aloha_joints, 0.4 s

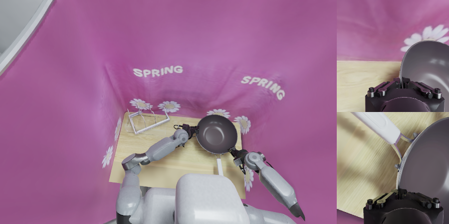R joints 47 -9 -106 118 -26 2 -43, 388 -371 131, 41 12 -90, 74 53 41, 5. L joints 23 -76 30 -84 -83 29 -39, 561 -154 131, 57 -51 -65, -30 -86 41, 7. Camera 64 57 1346, 45 3 -89, 6 -100 0
[0.406, -1.331, 0.525, -1.468, -1.449, 0.506, -0.686, 0.08, 0.813, -0.148, -1.853, 2.065, -0.454, 0.036, -0.752, 0.06]

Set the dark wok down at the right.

[0.263, -1.431, 0.668, -1.205, -1.467, 0.475, -0.493, 0.00, 0.796, -0.115, -1.905, 1.997, -0.415, -0.040, -0.684, 0.00]
